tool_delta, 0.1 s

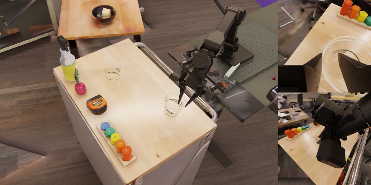R 176 798 620, -44 70 -56, -85 -14 50, 25. Camera 920, 0 76 65, 100 0 0

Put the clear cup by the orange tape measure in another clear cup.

R505502493500501500501
